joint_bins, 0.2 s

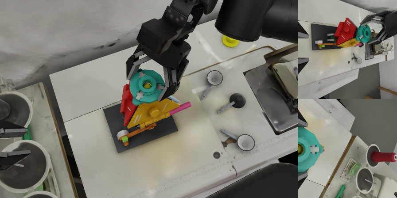R joints -64 -47 59 -118 -24 33 78, 354 -36 272, -31 58 -76, 85 52 4, 74. L joints 47 88 58 -130 51 28 -70, 318 222 335, -6 -70 -71, -100 9 0, 34. Camera 148 47 799, 32 -14 -94, -39 -92 0

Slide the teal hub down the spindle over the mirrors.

129 128 128 128 128 127 128 80 128 128 128 128 128 128 128 85
